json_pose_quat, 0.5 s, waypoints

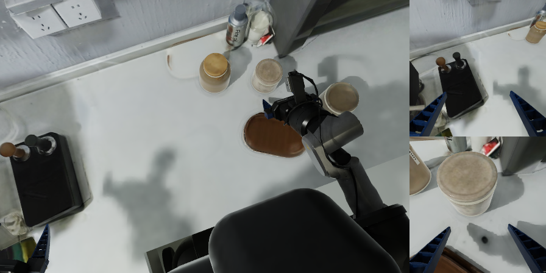R 385 -295 36, 66 -1 -75, -2 -100 0, 93. L 246 414 262, 76 -31 -57, -38 -92 0, 101. Camera 172 30 919, 20 -7 -98, -34 -94 0
{"right": {"position": [0.385, -0.295, 0.036], "rotation": [0.002, 0.936, -0.008, 0.351], "gripper": 0.093}, "left": {"position": [0.246, 0.414, 0.262], "rotation": [0.092, 0.869, -0.171, 0.455], "gripper": 0.101}}

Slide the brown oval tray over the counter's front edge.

{"right": {"position": [0.380, -0.292, 0.029], "rotation": [0.010, 0.939, -0.028, 0.343], "gripper": 0.091}}
